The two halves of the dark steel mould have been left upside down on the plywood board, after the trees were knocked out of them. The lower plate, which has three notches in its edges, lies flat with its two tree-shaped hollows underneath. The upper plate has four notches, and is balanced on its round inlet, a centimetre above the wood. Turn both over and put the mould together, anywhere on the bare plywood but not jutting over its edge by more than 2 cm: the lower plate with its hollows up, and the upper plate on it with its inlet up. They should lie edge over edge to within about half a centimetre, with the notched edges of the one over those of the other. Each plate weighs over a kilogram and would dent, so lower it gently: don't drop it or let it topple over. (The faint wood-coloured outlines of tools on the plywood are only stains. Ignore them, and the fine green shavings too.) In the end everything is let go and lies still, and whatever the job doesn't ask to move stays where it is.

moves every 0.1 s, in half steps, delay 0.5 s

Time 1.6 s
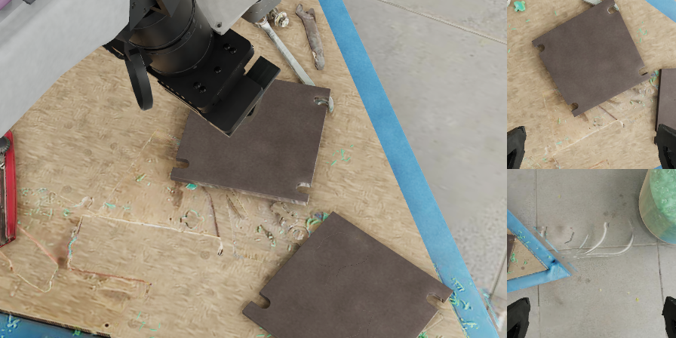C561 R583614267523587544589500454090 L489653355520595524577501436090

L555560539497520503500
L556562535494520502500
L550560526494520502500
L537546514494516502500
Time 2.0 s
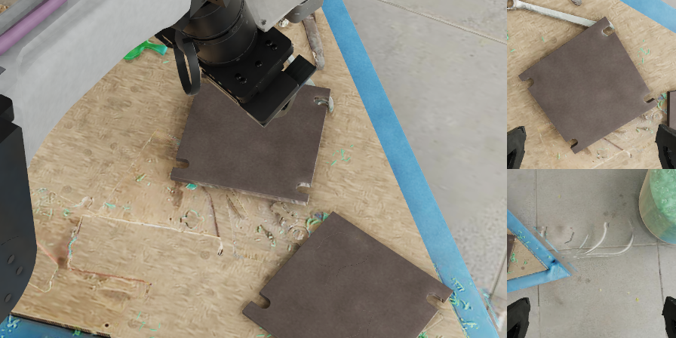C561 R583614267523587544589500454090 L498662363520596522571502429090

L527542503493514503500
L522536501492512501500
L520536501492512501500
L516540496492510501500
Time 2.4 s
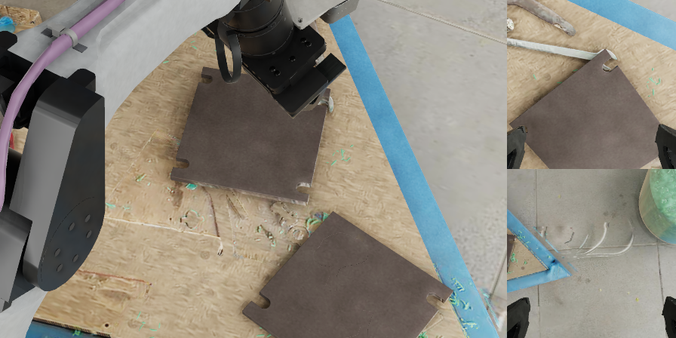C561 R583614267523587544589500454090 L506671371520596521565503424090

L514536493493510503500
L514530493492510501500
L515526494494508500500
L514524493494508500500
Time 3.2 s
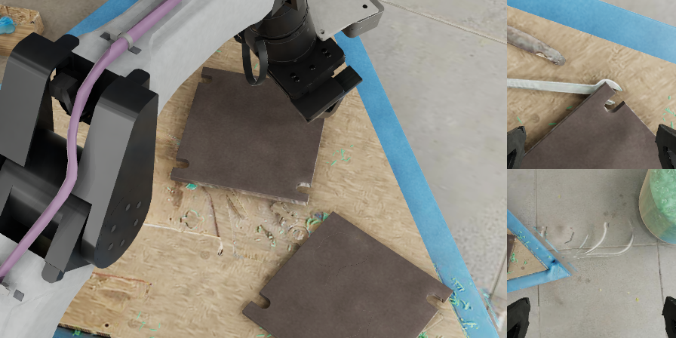C561 R583614267523587544589500454090 L512681376521596517558502419090

L508512488494504500500
L506512487494504500500
L505512485494504500500
L505514485494504502500
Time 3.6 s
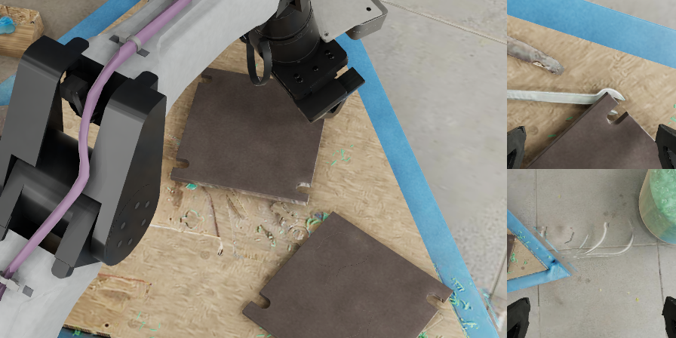C561 R583614267523587544589500454090 L513684377521596517557502418090

L505514485494504502500
L505512485494504500500
L503514486494504500500
L503514486494502502500
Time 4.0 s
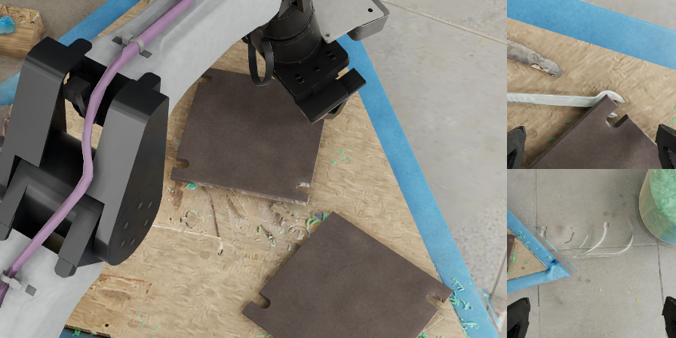C561 R583614267523587544589500454090 L513684377521596517556502417090

L503514486494502502500
L501514487494502502500
L501514487494502502500
L501514487494502502500
L501514487494502502500
L501514487494502502500
L501512487494502500500
L500512489494502500500
L501510491
L499510492
L500508494
L500508494
L500508494
L500508494
L500508496
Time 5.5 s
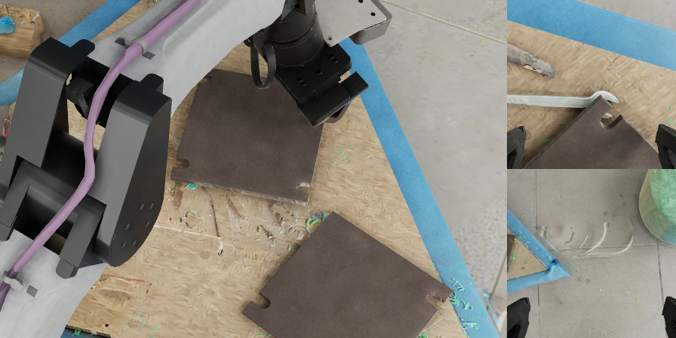C561 R583614267523587544589500454090 L514684376521596515555501417090

L498522490
L497536486
L495542487
L498524494
L491508499
L483502496
L480502492
L476502488
L473502484498500505500
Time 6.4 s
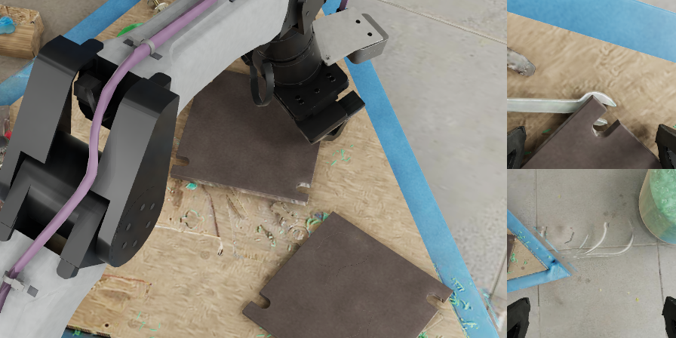C561 R583614267523587544589500454090 L514691374522597513555499416090

L469502480496500506500
L463510480490498514500
L454518479484496521500
L446520475481494524500
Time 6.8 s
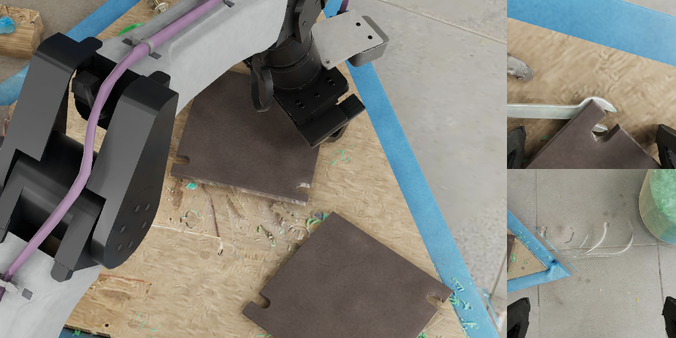C561 R583614267523587544589500454090 L514691374524596516554500416090

L439524474481494524500
L429530471481492524500
L417534467480492527500
L403534464479492529500
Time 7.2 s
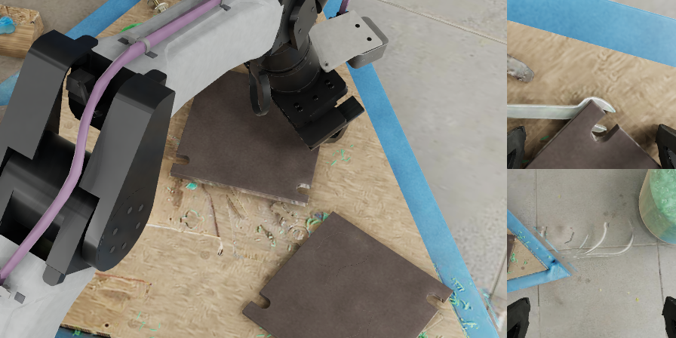C561 R583614267523587544589500454090 L515691374525595518554501416090

L391532460479492529500
L376528454477492530500
L367526453477492530500
L363526453477492530500
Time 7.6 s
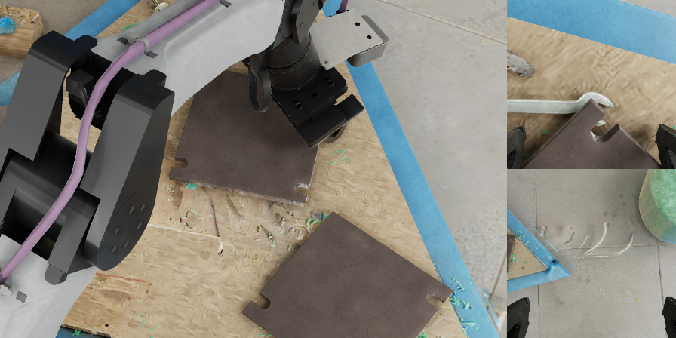C561 R583614267523587544589500454090 L514690374524596516554501416090

L365526454479494529500
L368522455481494529500
L371522456481494529500
L373522456481496529500
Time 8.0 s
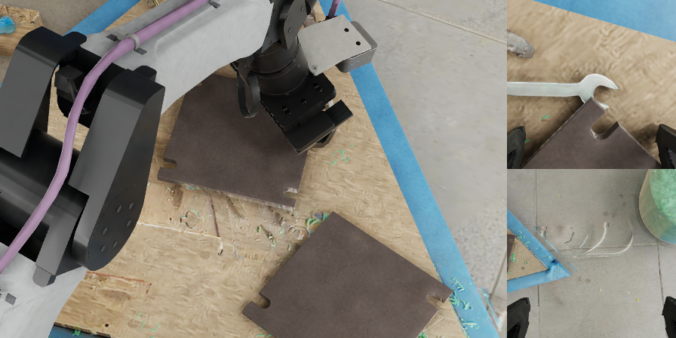C561 R583614267523587544589500454090 L510691372523596515554501416090

L373522456481496529500
L382522459483496528500
L391522460483496528500
L423516471487498522500
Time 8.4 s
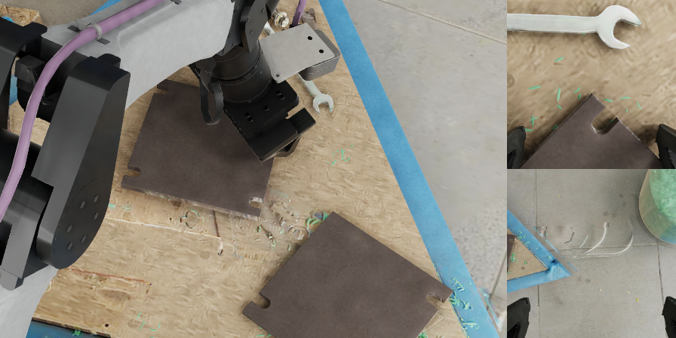C561 R583614267523587544589500454090 L500691369521597513555500416090

L451512482492500514500
L469502490493500511500
L480496497496500508500
L482494498496500508500
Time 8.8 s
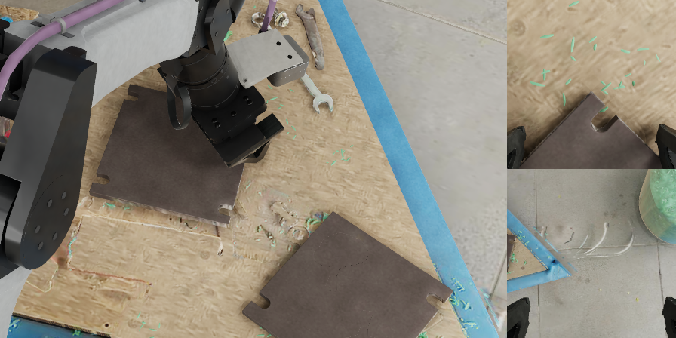C561 R583614267523587544589500454090 L492691367520597512555499416090

L483468500496500508500
L485442501496500508500
L486448503498498507500
L488462502
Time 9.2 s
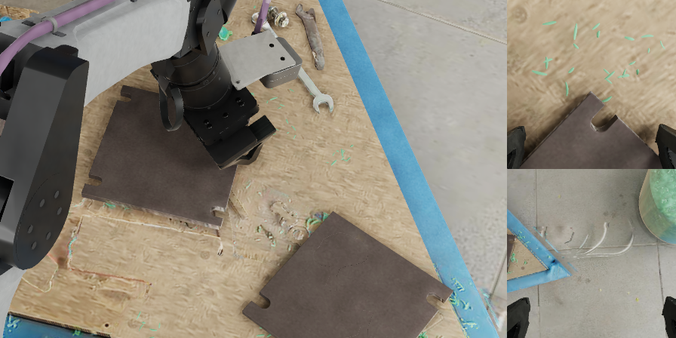C561 R583614267523587544589500454090 L491691367520597512554499416090

L487476499
L487478500
L491478503
L492478507
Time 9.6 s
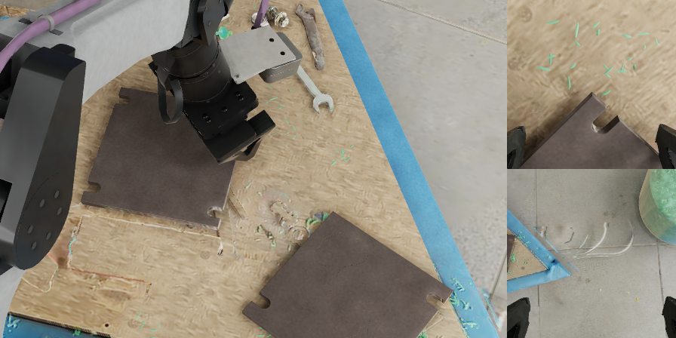C561 R583614267523587544589500454090 L491688367518598511554499416090

L492476507
L492478507
L492476507
L492476507
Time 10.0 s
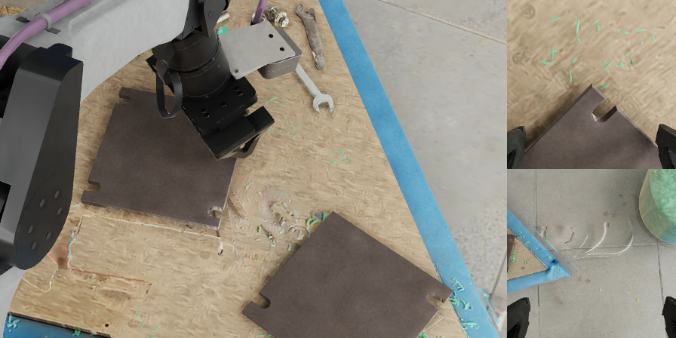C561 R583614267523587544589500454090 L490687366517598509554499416090

L492476507
L492476507
L492476507
L492476507
L495476508
L497478510
L498476511
L498478511
L498478511
L497478510
L497480510
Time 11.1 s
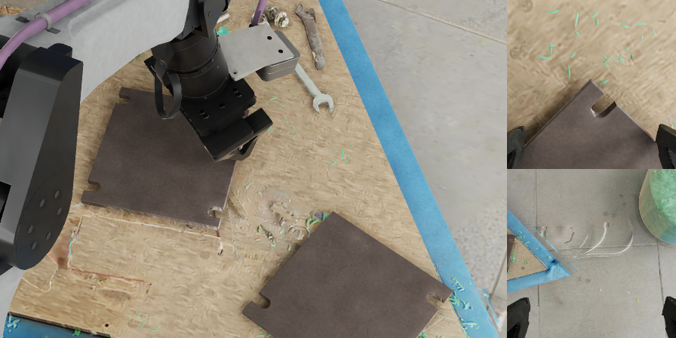C561 R583614267523587544589500454090 L489687366515598508554499416090

L497480510
L497480510
L497480510
L497478510
L519448495504494499493
L540418481504486499493
L561416469506482498490
L578426458506482498493
L574450453504480499500
L567474456502478499493
L561484458502476499493
L560488461504476499500
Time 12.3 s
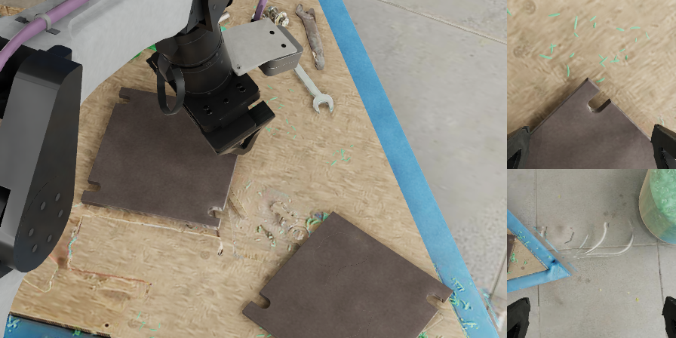C561 R583614267523587544589500454090 L491683365515599509556499417082

L563494457504476499493
L565500457504476499493
L564502461506476498500
L563512464506474498500
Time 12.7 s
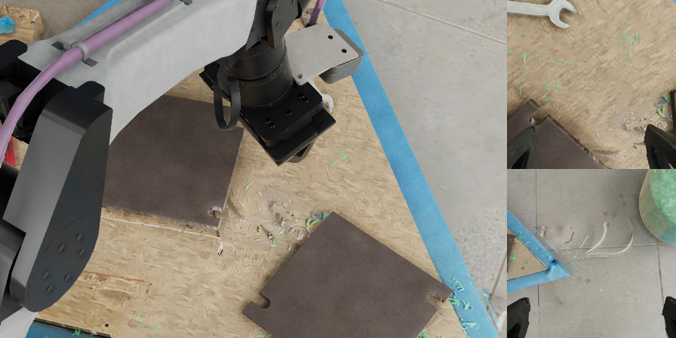C561 R583614267523587544589500454090 L505677357515598510560499420073

L561524464504474499500
L558532466502474499500
L549554467501476502500
L541570472501476502500
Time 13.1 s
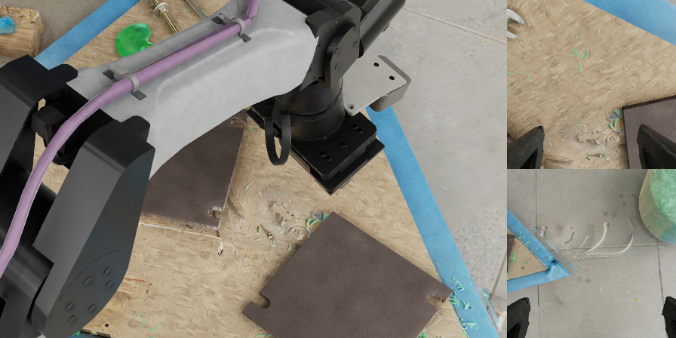C561 R583614267523587544589500454090 L516678348513599510566499424064

L533574479501478502500
L522566485501480504500
L511554494503486501500
L499548498503490501500
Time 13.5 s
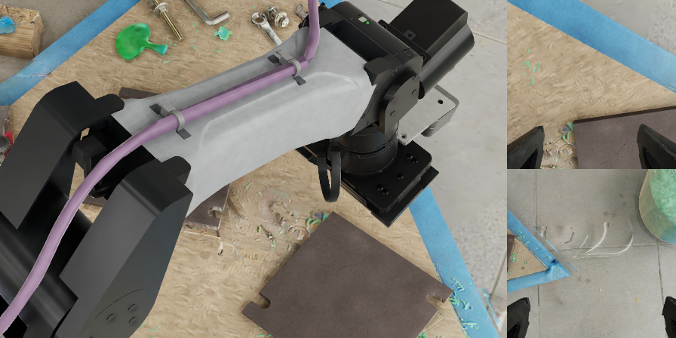C561 R583614267523587544589500454090 L527678341514598513571499430064

L490542497503492503500
L490534497503494503500
L492528495503494501500
L491522493
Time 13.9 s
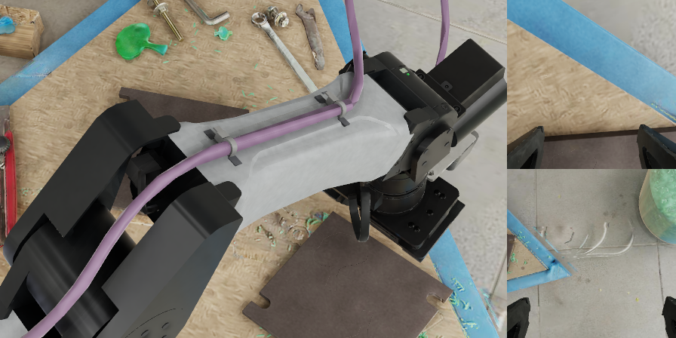C561 R583614267523587544589500454090 L532686336513598514576499435064

L489516489
L486518486
L485520482
L482522479
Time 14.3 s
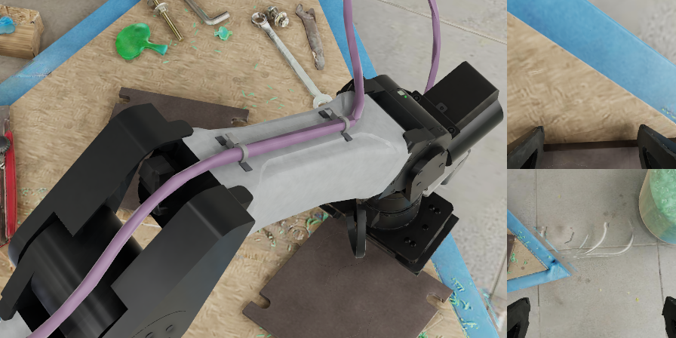C561 R583614267523587544589500454090 L531691335512598514578500437064

L482522479496498506500
L482522479495498508500
L482522479495498508500
L482524479495498508500
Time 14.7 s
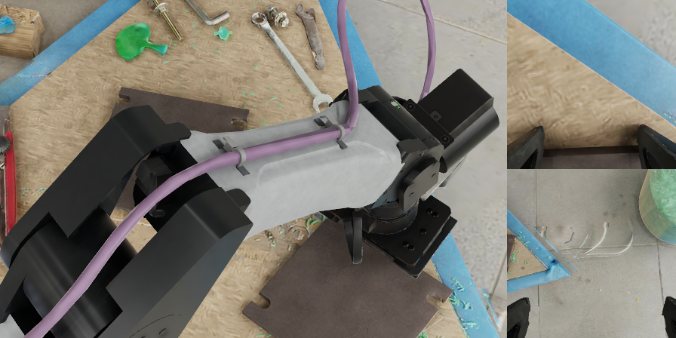C561 R583614267523587544589500454090 L532691335514598517578500438064

L482524479495498508500
L482522479493498509500
L482522479493500509500
L482522479493500509500
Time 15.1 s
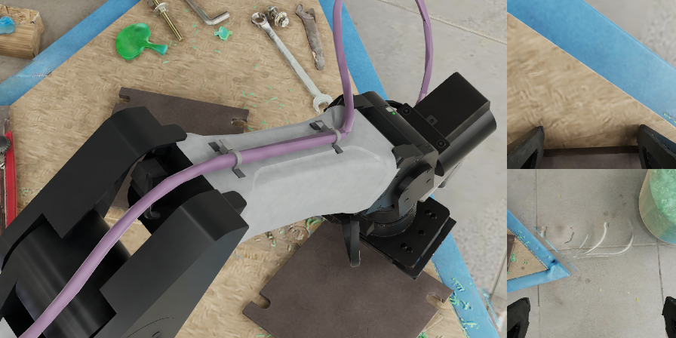C561 R583614267523587544589500454090 L532691335515597519578499438064

L482522479493500509500
L482522479493500509500
L482522479493500509500
L482522479493500509500
L471526468488500513500
L458530456484500519500
L451532450482500520500
L445534444479500523500
L435536435476498526500
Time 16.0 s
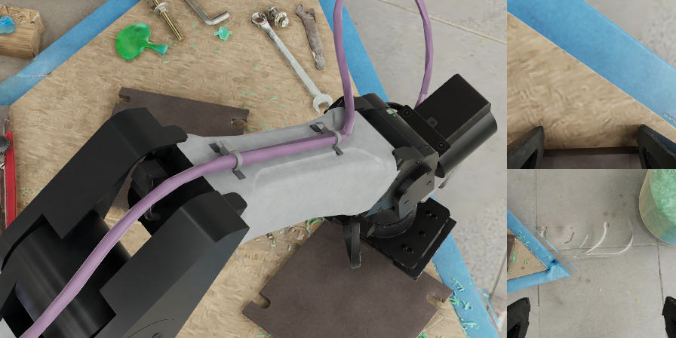C561 R583614267523587544589500454090 L532691335515597519579500438064

L426538427474494529500
L417538420473490529500
L408540415473486529500
L408538413474480529500
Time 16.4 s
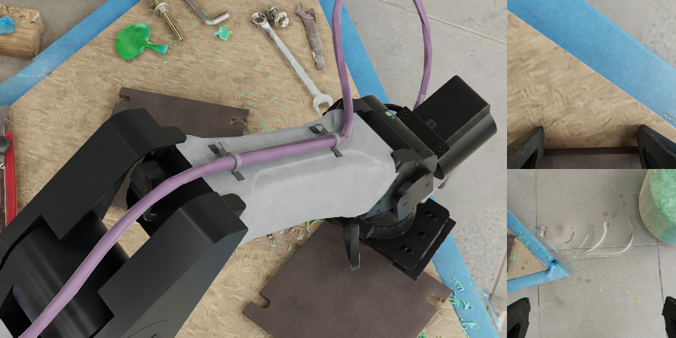C561 R583614267523587544589500454090 L531691335516597520579500439064

L408536413476478526500
L421536425477482525500
L427534429479482523500
L433534435481482522500
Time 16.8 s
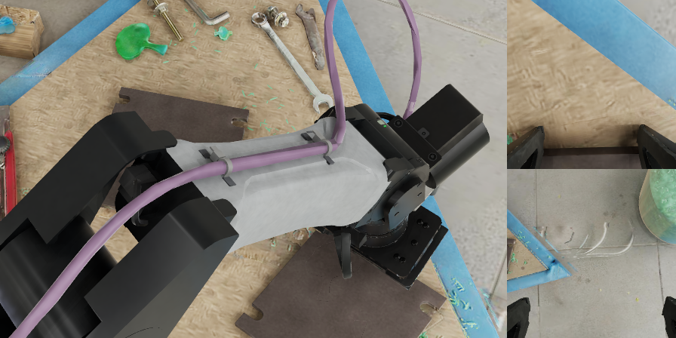C561 R583614267523587544589500454090 L528691332514597519581500441064

L431532434480482520500
L436532438480486520500
L439532439480488520500
L442532441480488520500
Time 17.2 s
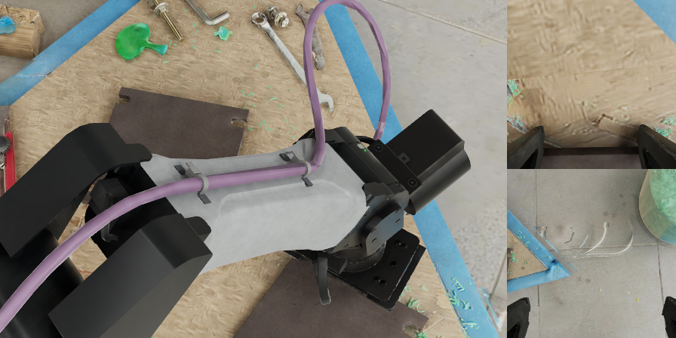C561 R583614267523587544589500454090 L522691327511598519585501448064

L441532439480488520500
L442530436480488520500
L442530436478488521500
L445530439478490521500
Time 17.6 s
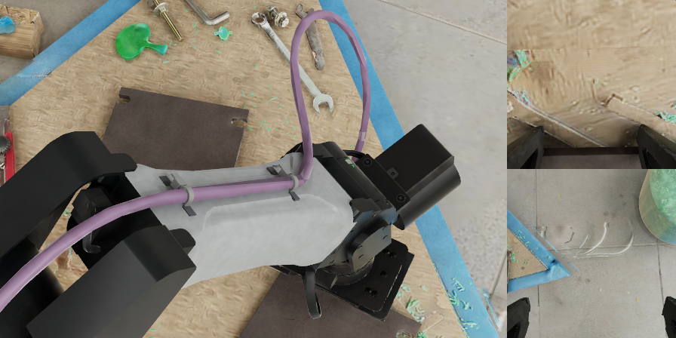C561 R583614267523587544589500454089 L519691324509598520589501454064

L449530444478494521500
L450530446478496521500
L451530448477498519500
L451530448477498519500
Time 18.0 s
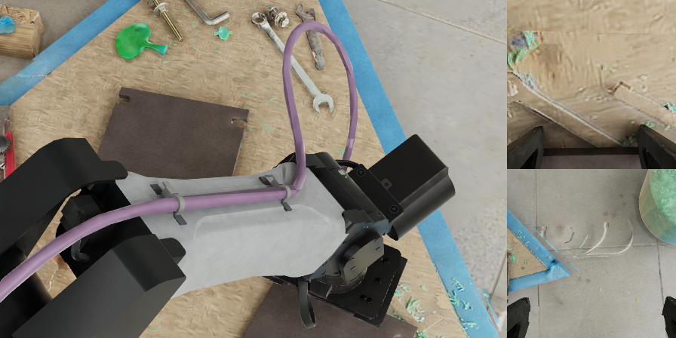C561 R583614267523587544589500454089 L518691322509597521591501458064

L453530447477498519500
L453530447478498521500
L453530449478498521500
L453530449477498519500
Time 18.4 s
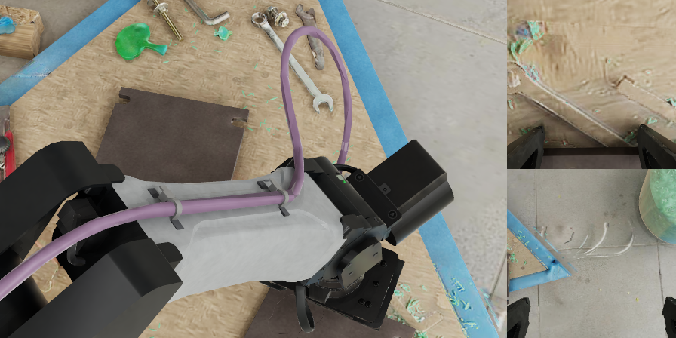C561 R583614267523587544589500454089 L517691322508597521592501460064

L465520464484498514500
L479512478489500511500
L491502493494500507500
L503492507500500500500
L503474503507514502500
L502458499515526501500
L498444490522538502493
L494432483529546502493
L494434479533548503493
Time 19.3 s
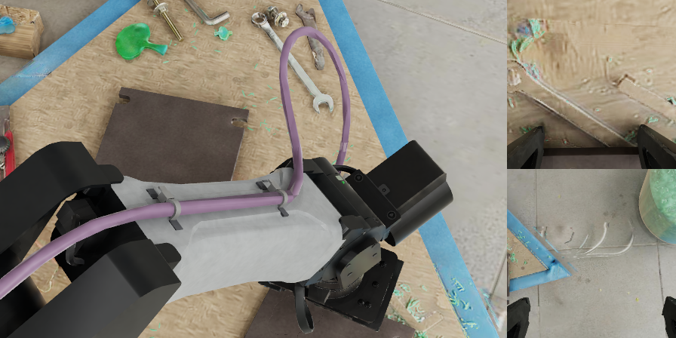C561 R583614267523587544589500454089 L517691321508598521592501461064

L494436485537546501500
L494442485539544502494
L499446485540544500500
L501450485543542501494
